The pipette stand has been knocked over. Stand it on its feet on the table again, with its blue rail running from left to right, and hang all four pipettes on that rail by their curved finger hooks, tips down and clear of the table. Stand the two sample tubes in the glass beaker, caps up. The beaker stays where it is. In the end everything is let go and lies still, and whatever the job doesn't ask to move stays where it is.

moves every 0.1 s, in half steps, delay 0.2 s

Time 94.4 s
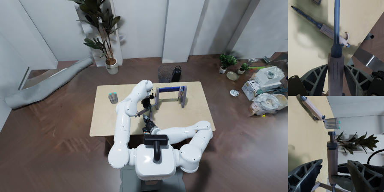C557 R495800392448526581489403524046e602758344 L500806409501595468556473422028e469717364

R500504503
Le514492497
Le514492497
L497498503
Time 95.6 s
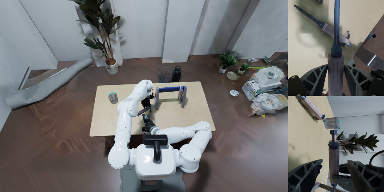C557 R494800393448526582489403524046e601759343 L499806410500595469556474422028e471715363

R486510530
R483514536501500499500
R487510532
R490508526
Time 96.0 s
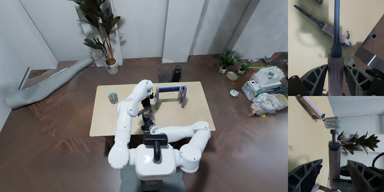C557 R492802397448526581489404524046e599760344 L499806410500595469556474422028e471715363

R488504525
R488502522e489512500
R491500516e491512497
R492504512
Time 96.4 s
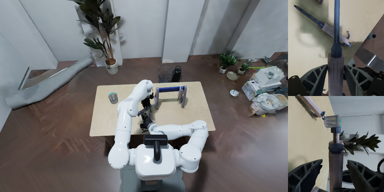C557 R490804402448526582488403523046e596761346 L499806410500595469556474422028e471715363

R495502506
R495502509
R493504510
R492504512
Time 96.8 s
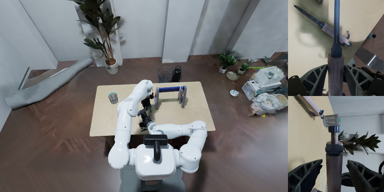C557 R489804405448526582488403523046e595762346 L499806410500595469556474422028e471715363

R495502506500500500460
R499500501500500500460
R499500499500500500468
R499500499500500500475
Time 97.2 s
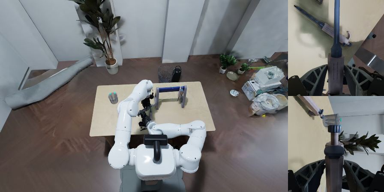C557 R488805406448526582488403523029e594762347 L499806410500595469556474422028e471715363

R499500499500500500475
R499500499500500500475
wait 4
L500500500500500500522
L500500500500500500522
L500500500500500500518
hold
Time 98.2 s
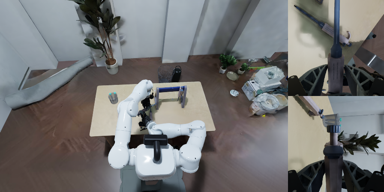C557 R487805406448526582488403523026e594762347 L499806410500595469556474421038e471715363

hold
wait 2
L499488504
L499474507
R509498503499502504490 L498452517
